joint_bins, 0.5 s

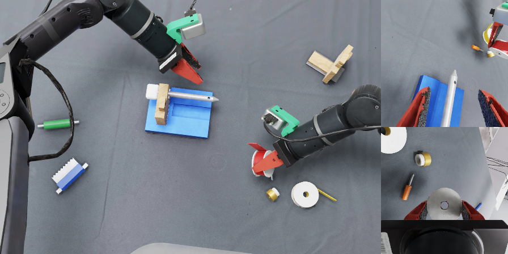R joints 17 141 -77 21 -58 11, 334 -98 79, -36 62 -69, -47 52 71, 54. L joints -25 167 -132 -44 73 46, 501 60 123, -32 -71 -62, -80 -15 58, 46. Camera 206 41 921, 22 2 -97, 9 -100 0

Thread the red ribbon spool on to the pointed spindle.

126 133 111 144 145 69 33 128 128 128 128 128 128 120
